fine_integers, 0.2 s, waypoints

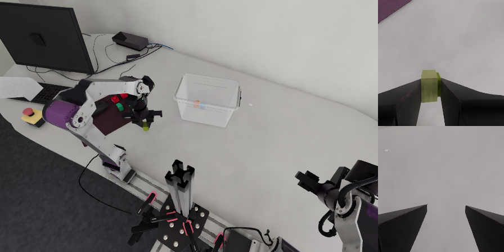R 228 -339 189, 56 -12 -82, -20 -98 1, 59. L 219 326 77, 0 0 -100, 55 -84 0, 20. Camera -83 -64 716, 51 28 -82, 48 -88 0
22793,-33888,18935,29205,-2867,9149,5902,21869,32564,7728,-30063,-9005,40,2020

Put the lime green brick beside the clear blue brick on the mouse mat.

22819,-33892,18962,29204,-2863,9151,5990,23527,39939,7419,-28396,-13336,-98,0
